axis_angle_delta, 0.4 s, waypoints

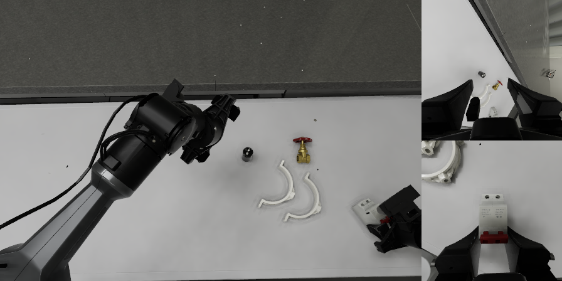R 229 -410 29, 29 18 -94, 51 -86 -1, 34. L 393 -13 231, 46 -26 -85, 63 -57 53, 72. Camera 143 -10 726, 41 2 -91, 1 -100 -2

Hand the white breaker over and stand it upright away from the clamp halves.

right position: 0.1 0.1 1.8; rotation: -0.35 0.09 0.93 0.6; gripper: 0.0
left position: 1.2 0.6 -0.4; rotation: 0.44 -0.79 -0.43 5.0; gripper: 7.3
